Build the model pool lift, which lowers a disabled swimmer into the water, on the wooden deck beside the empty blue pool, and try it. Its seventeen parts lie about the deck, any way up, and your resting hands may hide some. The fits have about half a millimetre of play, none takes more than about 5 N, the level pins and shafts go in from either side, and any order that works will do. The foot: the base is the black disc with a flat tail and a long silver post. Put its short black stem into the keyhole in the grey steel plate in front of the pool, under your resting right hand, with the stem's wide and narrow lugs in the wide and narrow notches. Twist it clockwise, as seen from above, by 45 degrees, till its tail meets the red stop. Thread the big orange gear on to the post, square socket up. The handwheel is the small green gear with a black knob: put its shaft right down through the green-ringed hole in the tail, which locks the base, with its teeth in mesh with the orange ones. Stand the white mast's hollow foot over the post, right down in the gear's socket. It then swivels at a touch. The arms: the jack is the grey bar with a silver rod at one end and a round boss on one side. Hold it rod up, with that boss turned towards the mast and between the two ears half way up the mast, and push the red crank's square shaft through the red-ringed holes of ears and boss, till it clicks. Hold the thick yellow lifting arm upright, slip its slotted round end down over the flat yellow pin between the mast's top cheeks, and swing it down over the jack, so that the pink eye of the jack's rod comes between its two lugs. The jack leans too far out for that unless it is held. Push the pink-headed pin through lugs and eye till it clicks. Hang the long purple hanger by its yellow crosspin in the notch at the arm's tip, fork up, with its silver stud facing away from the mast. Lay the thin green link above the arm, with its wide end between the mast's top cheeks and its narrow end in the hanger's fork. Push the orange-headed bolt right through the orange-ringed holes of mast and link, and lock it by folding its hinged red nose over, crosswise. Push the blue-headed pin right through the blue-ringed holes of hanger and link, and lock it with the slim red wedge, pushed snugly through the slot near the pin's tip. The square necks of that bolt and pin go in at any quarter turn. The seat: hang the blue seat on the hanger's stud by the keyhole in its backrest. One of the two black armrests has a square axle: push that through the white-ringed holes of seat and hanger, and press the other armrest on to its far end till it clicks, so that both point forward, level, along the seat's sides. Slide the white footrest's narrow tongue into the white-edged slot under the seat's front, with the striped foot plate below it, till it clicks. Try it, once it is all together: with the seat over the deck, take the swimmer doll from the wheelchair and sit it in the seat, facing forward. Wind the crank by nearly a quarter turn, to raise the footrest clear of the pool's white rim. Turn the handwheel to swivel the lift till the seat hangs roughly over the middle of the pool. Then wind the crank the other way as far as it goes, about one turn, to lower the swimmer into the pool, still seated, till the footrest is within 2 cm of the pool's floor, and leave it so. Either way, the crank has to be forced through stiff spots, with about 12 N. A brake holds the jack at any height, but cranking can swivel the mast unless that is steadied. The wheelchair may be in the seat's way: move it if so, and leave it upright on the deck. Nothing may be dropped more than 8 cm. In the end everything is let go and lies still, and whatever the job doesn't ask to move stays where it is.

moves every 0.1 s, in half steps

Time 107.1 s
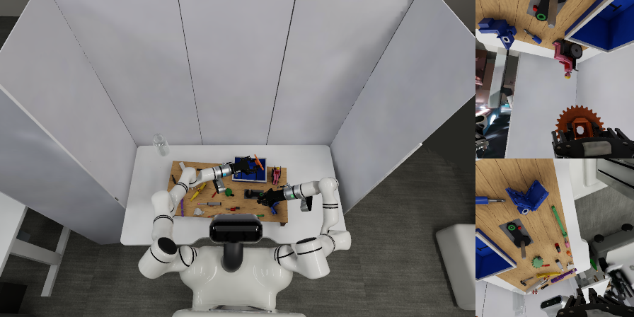C561 R527806362422563503477475406014e595775313 L527804409592519534464509593035e432764338

L508508506530510521490
L505508509530508521490
L508508506530510521490
L508508503530510521490
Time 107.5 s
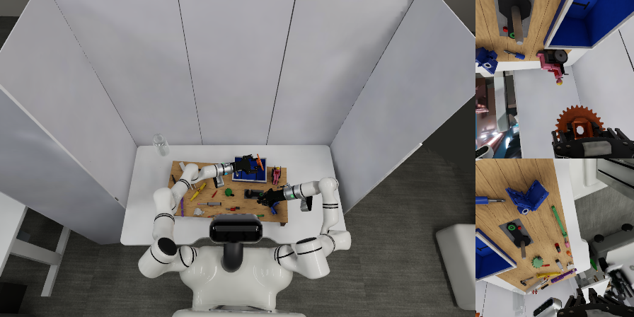C561 R527806362422563503477475406014e595775313 L528806411591525533471483594035e434762340

L507508504530510521490
L507508504530512521490
L505510506532512522490
L506510503530512521490
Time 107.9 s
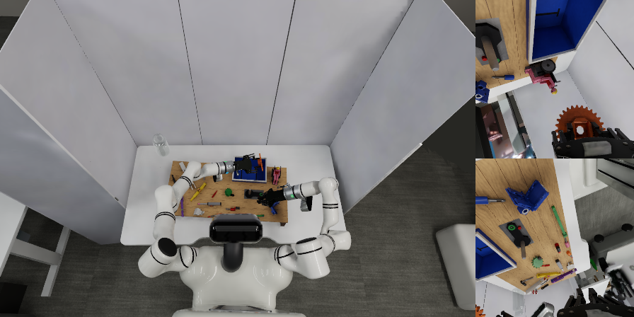C561 R527806362422563503477475406014e595775313 L529807412589532532483458589035e435760342

L506510503530512521490
L506510503530512521490
L504510502530512521490
L506510500529512522490
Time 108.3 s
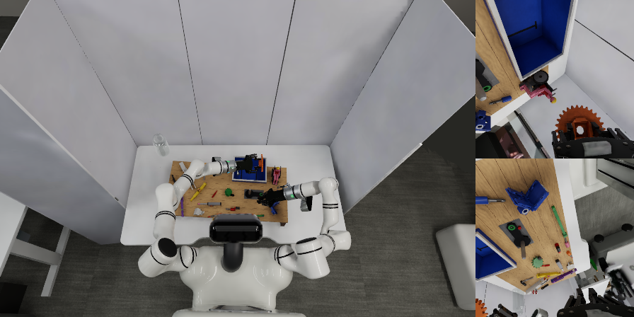C561 R527806362422563503477475406014e595775313 L530809413587538532499437578035e436758343

L503510500529512522490
L503508500530514524490
L501512501529514522490
L503510500529516522490
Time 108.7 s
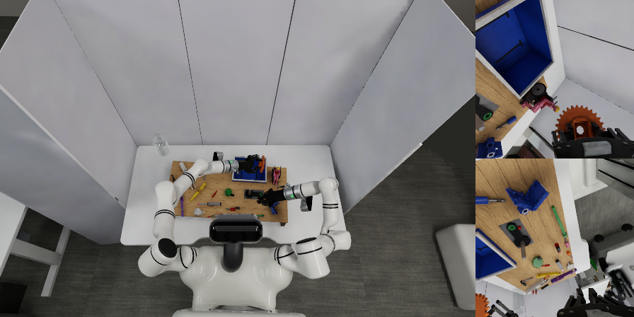C561 R527806362422563503477475406014e595775313 L531812413583545533517423562035e435755344

L502512496527516524490
L503510497527516524490
L499510499527516524490
L500510497527516524490
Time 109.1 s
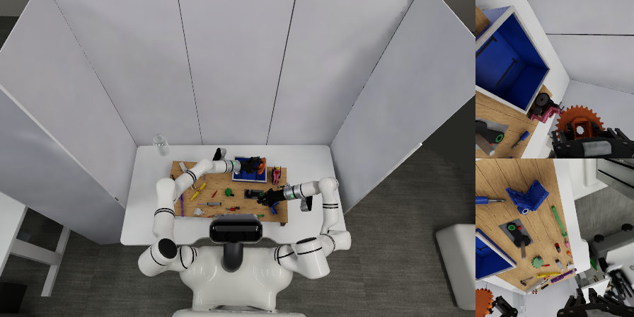C561 R527806362422563503477475406014e595775313 L531814412579552533537418543035e436751346

L499510496527516524490
L499510496527518524490
L497510494526518525490
L497512491526518525490
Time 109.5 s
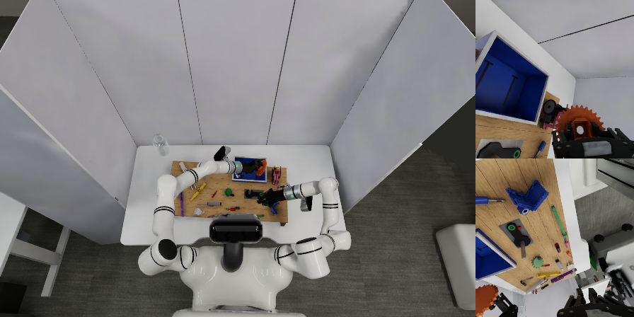C561 R527806362422563503477475406014e595775313 L531816411573560534556420521035e436746348

L498510489525518526490
L493512490523518528490
L495508488525520526490e511464509
L492510486523520528490e514464509
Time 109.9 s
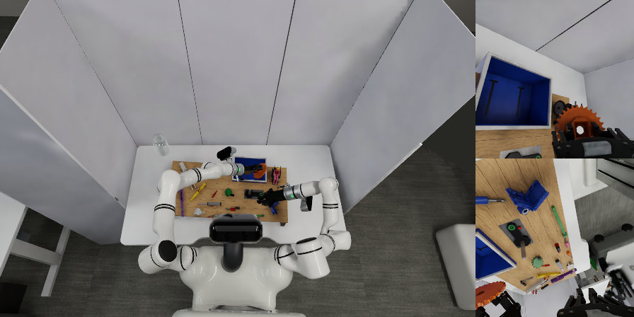C561 R527806362422563503477475406014e595775313 L529819408565568535572430501035e439738350

L491512481522522529490
L492510483522522529490
L492510480520520528490
L491510476519522529490
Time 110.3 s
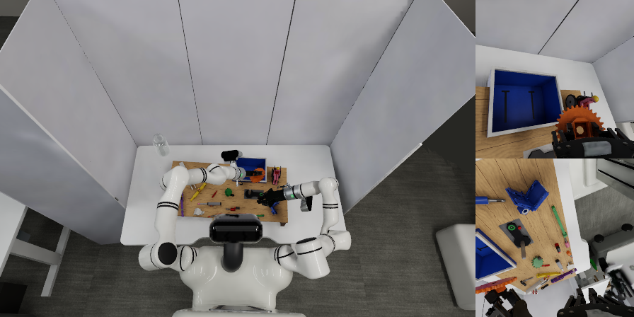C561 R527806362422563503477475406014e595775313 L527823403555575536583448482035e445728351

L490510474517524530490e521478499
L484514474517524533490
L484516471516522532490
L487516468516524532490
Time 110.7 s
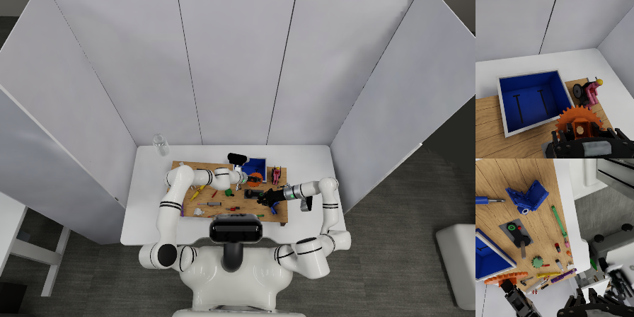C561 R527806362422563503477475406014e595775313 L524825398543582537588470464035e450724351

L484518468514522533490
L484518468514520533490
L487520471512518527490e516518499
L491522476509516522490e506528500
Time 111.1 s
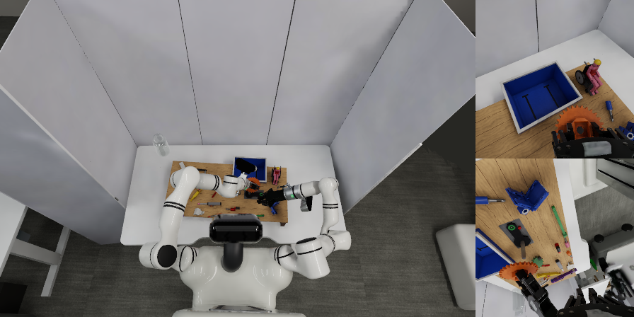C561 R527806362422563503477475406014e595775313 L521828392531586540586493450035e455724350

L487524480507510516490
L493516484504508510490
L497514494503504506490
L499514499e484540501
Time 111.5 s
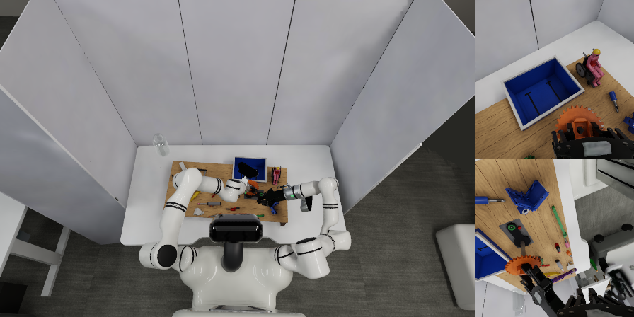C561 R527806362422563503477475406014e595775313 L520831390527587542584500446035e456727350

L497514497e477548502
L493518498
L496516498
L500514497
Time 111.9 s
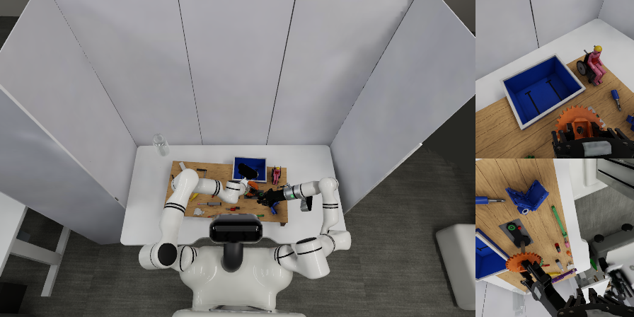C561 R527806362422563503477475406014e595775313 L520834390527587542584500446035e453733350

L500512497e485538498
L499506499e485534498
L496508498
hold
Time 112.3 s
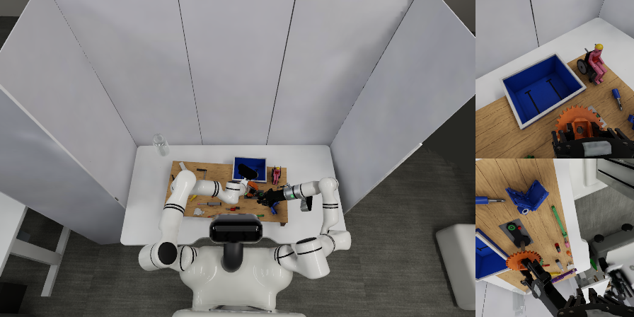C561 R527806362422563503477475406014e595775313 L520835390527587542584500446035e452737350

hold
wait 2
L499506499
L500510500
L499512499
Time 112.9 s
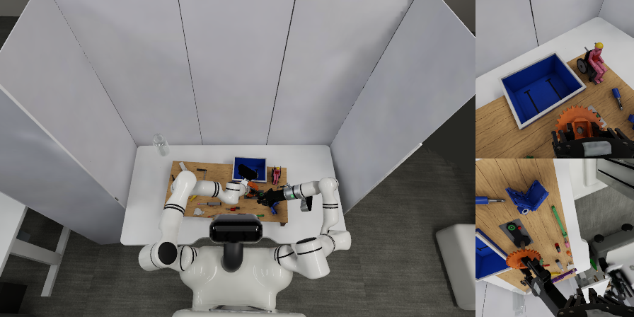C561 R527806362422563503477475406014e595775313 L520836390527587542584500446035e451739349

L499512499e490528495
L499512499e487534495
L496514498
L499514499
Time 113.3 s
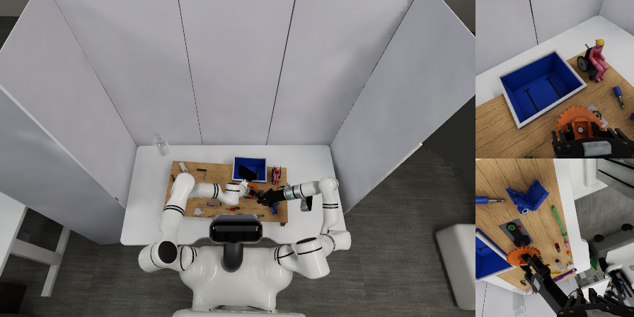C561 R527806362422563503477475406014e595775313 L520838390527587542584500446035e450743349

L500512500
L499512499
L499512499e495520494
L500514500e493524493
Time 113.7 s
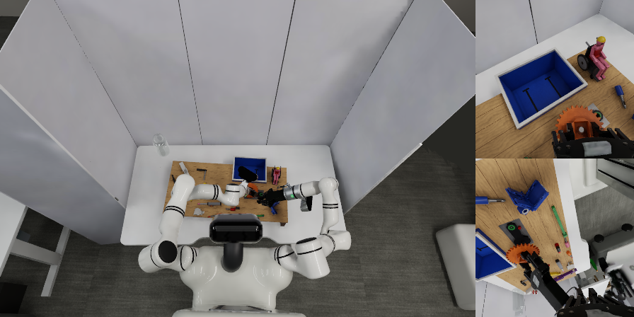C561 R527806362422563503477475406014e595775313 L520840390527587542584500446035e450746348

L499514499
L499512499
L500512500
L499514499
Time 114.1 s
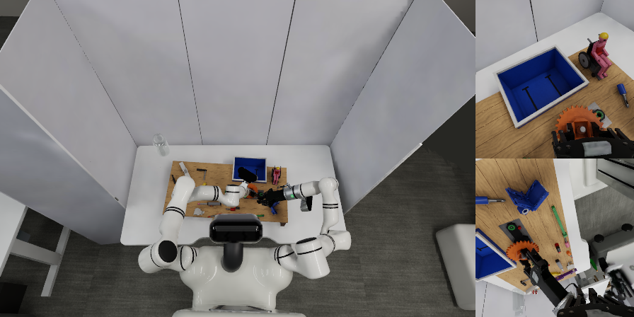C561 R527806362422563503477475406014e595775313 L520843390527587542584500446035e451748347

L499512499
L499512499
L500512500
L499512499
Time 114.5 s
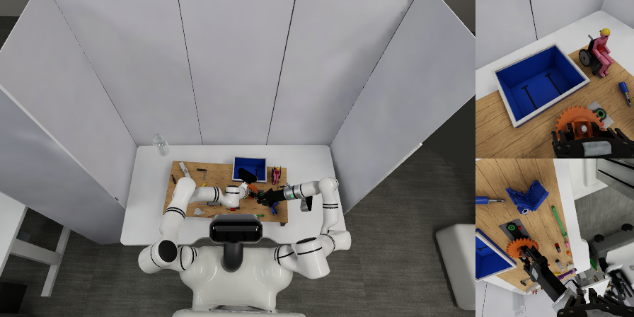C561 R527806362422563503477475406014e595775313 L520845390527587542584500446035e451750346

L499512499
L499512499e497516494
L500512500e497518494
L499514499
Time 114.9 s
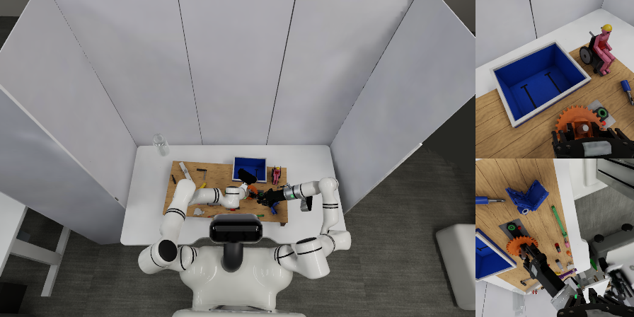C561 R527806362422563503477475406014e595775313 L520847390527587542584500446035e451752345

L499512499
L500512500
L500512500
L500514497
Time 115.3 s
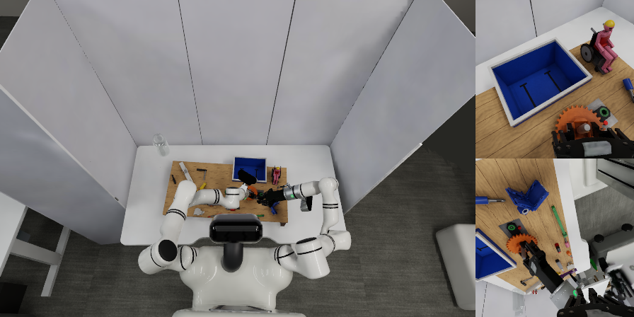C561 R527806362422563503477475406014e595775313 L520849390527587542584500446035e452754345

L499508499
L499508499
L500510500
L499508499
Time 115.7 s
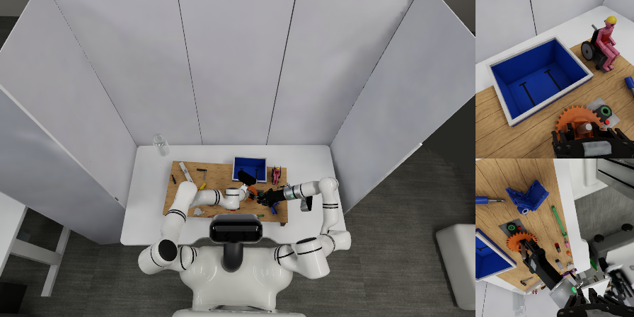C561 R527806362422563503477475406014e595775313 L520851390527587542584500446035e452754344

hold
L500500500
hold
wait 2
L500500500500500500514
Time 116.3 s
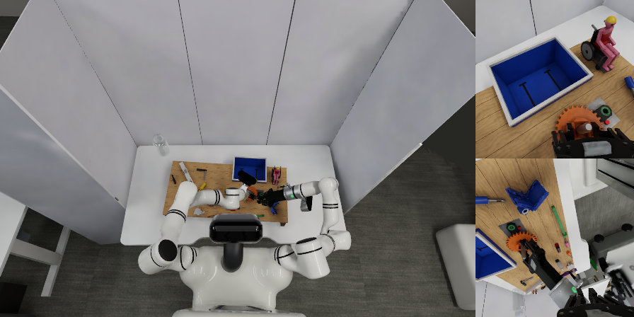C561 R527806362422563503477475406014e595775313 L520851390527587542584500446035e452754344

L500498500500500500508
L500498500500500500506
hold
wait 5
L492478488
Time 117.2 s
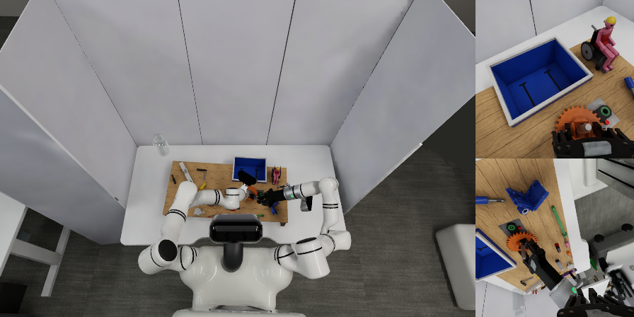C561 R527806362422563503477475406014e595775313 L520850389527587541584499446042e451754345

L485458478
L472458485500500500500
L465468492497500500500
R500500500500500500540 L463480493496498498500
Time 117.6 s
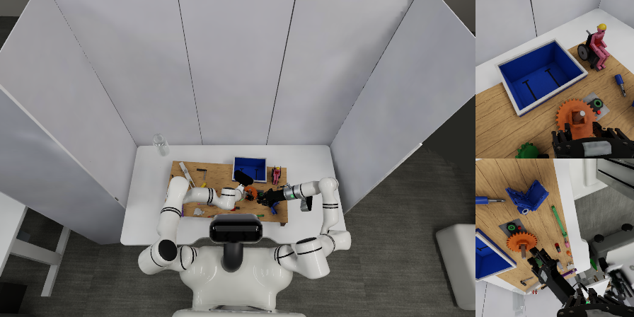C561 R527806362422563503477475406020e595775313 L515842385528587540584498445042e444749347

R500500500500500500540 L465488494494498497500
R500500500500500500532 L463494493493500498500
R500500500500500500512 L465492494493500498500
L469492493493500496500e456504494
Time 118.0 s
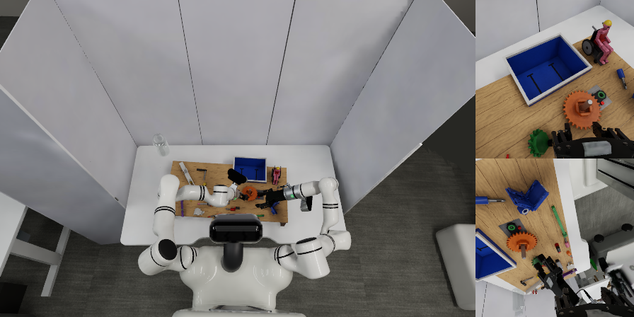C561 R527806362422563503477475406057e595775313 L509840384530589536583495445042e436747347

L468494495493500496500e456506491
L463498493493498498500
L466494493493498498500
R484522512509500497500 L471494492494500497500
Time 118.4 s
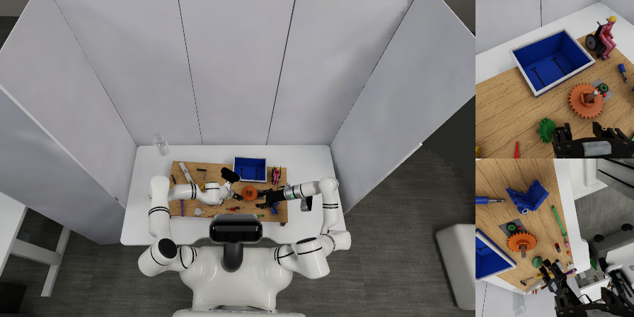C561 R526807363422563503476476406057e594776312 L502839382531590532583491445042e428746346

R467542526519498494500 L470494495494500497500
R470534520514500495500 L479496495
R469534523516500496500 L483496497496498498500
R464546528520498495500 L483496494494500497500
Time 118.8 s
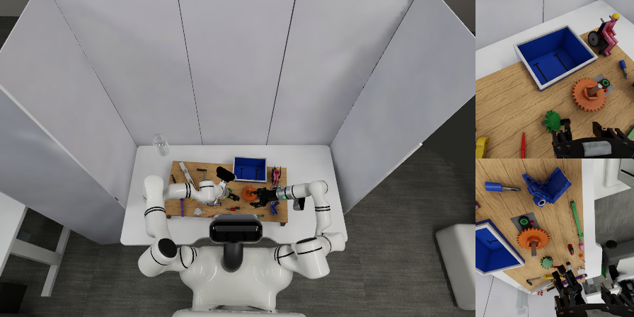C561 R520815368425565511477489403057e590779311 L498838381532590529583488445042e423744345

R456550530520500495500 L476496495494500497500
R472530517511500498500 L485498498
R474530519513500496500 L479496495496498498500
R466544529519500494500 L469492490493500496500
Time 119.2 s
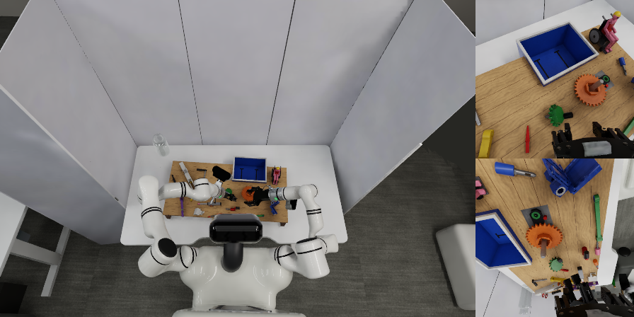C561 R514823373427566518477502403057e584783309 L493837379533591525582485445042e419743344

R456550530519500494500 L458492493492500497500e457496480
R474532519510500496500 L475494496e474502486
R474530519513500496500 L478498494494498497500
R466544529519500494500 L475496491494500497500
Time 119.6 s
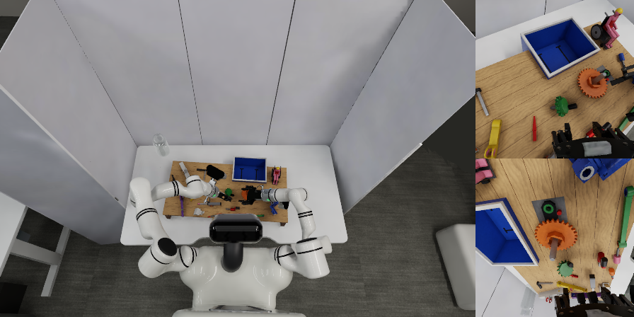C561 R507831378430567526478515403057e579785307 L487836378535591521582481446042e413742342

R459548527517500495500e487506495 L469494496494498497500
R474528516511500498500e507498502 L485496495
R487522518510500496500 L494500500
R487526518510500496500
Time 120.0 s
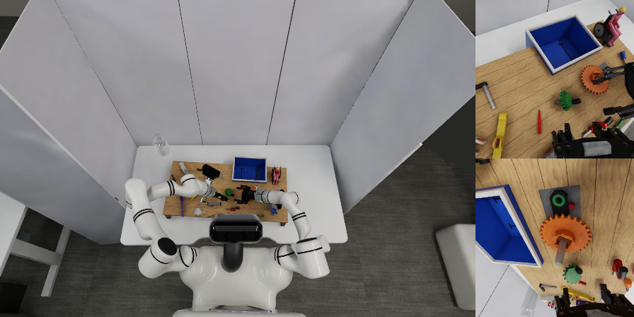C561 R502837382432566532479524405057e577786307 L484835377536591520582480446042e410741340

R480524513509498497500
R481518512509500497500e507496507
R488512508506500497500e517492509
R498510510506500497500
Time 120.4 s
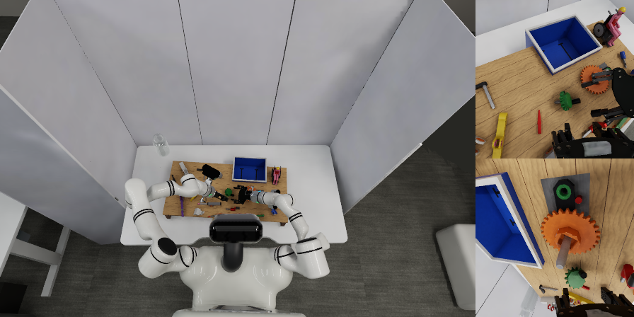C561 R499841384433565535480529406057e577786307 L484835377536591520582479446042e410741340

R497510508
R491510505504500499500
R491508505e514492512
R493510504503500500500e518490513
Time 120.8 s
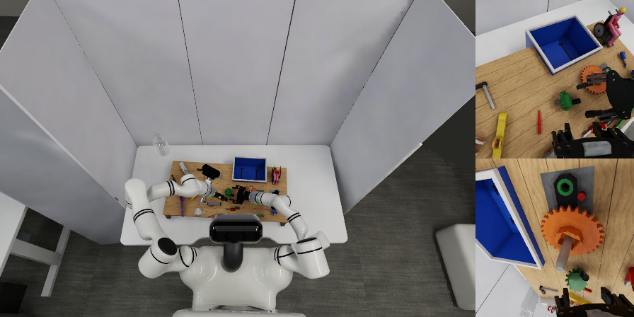C561 R497843385433565536480531407057e577786308 L484835377536591520582479446042e410741340

R501508510506500497500
R498508507
R497504503
Re507496507
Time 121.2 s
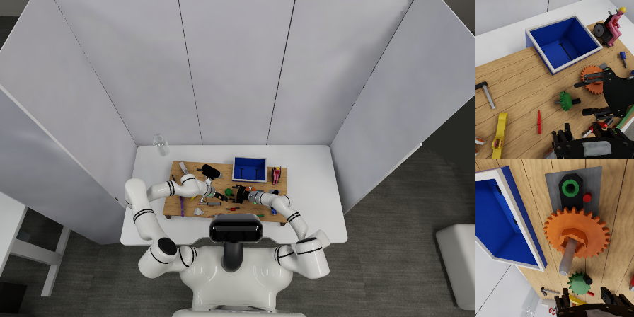C561 R497844386434565538480533408057e578785309 L484835377536591520582479446042e410741340

Re507496507
hold
hold
hold
R488508508
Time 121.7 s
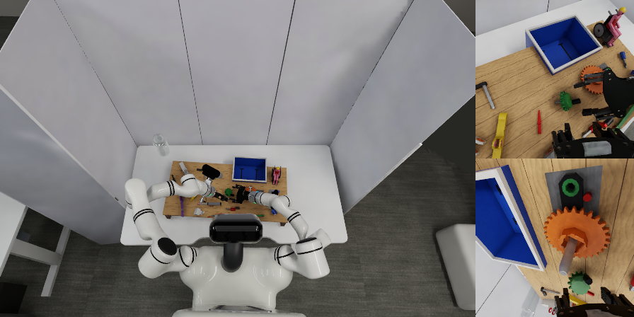C561 R497844387434565538480533408057e579785310 L484835377536591520582479446042e410741340

R478516512
R474514510
R480512508e496492523
R484510507e502490523
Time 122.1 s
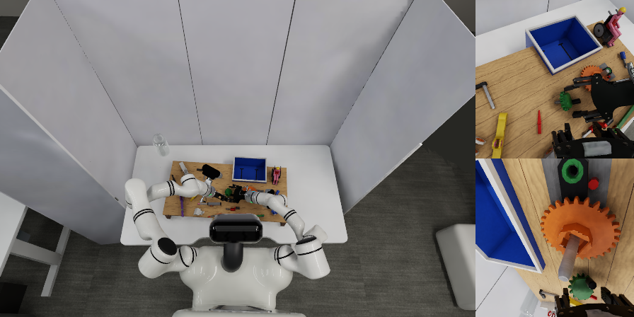C561 R492847388434565537480533408057e576784313 L484835377536591520582479446042e410741340

R491508508501498501500
R493506507
R493506504
R491504503
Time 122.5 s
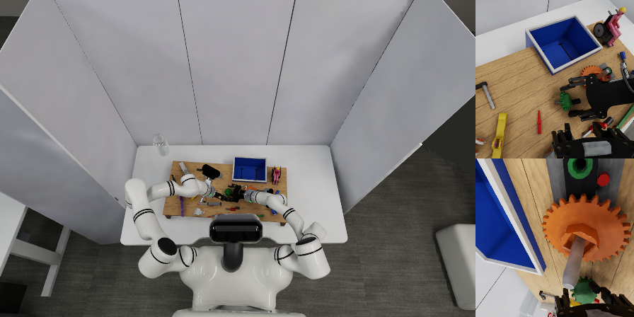C561 R491849390433564537481533408057e576783315 L484835377536591520582479446042e410741340

R490504504e504492516
R490506504e504490519
R497504506
R500502503501500499490
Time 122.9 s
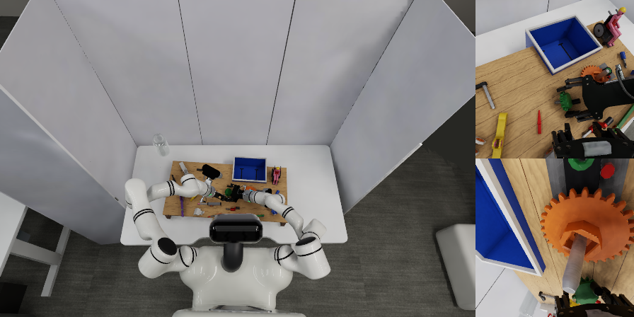C561 R490850390433564537481533408055e576782318 L484835377536591520582479446042e410741340

R499500501501500499490
R497498500500500500493
R496498498
hold
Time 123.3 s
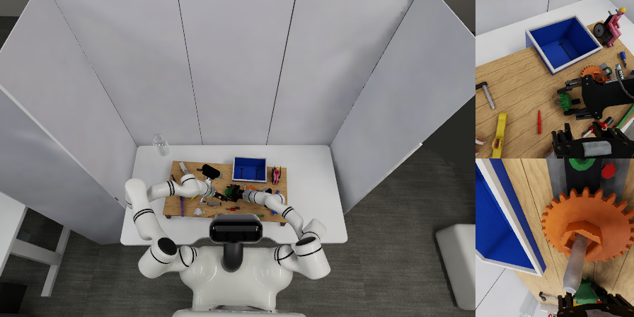C561 R490850390433564537481534408047e576782318 L484835377536591520582479446042e410741340

hold
hold
R500500500500500500460
R500500500500500500460
